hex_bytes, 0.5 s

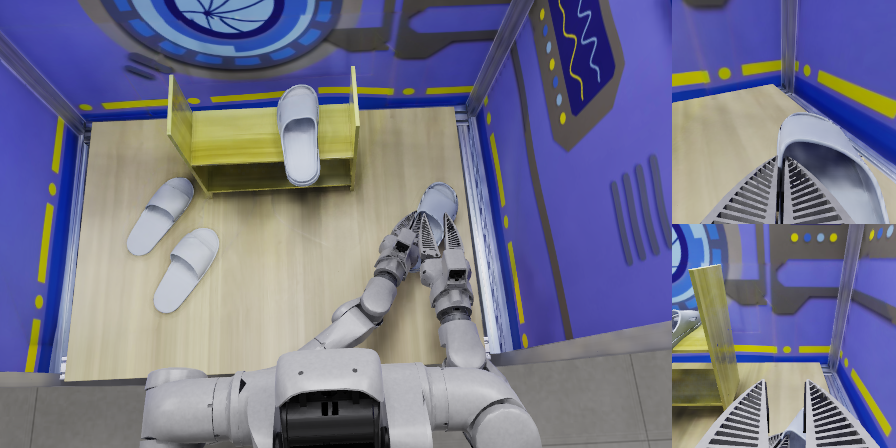R 214 1093 348, -4 37 93, 100 0 4, 38. L 207 1323 433, 39 45 80, 90 1 -44, 3. Camera 1398, -1 95 30, 100 1 0

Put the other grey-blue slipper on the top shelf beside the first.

800800800800800800AB4AAA5E146674A80084FFFF
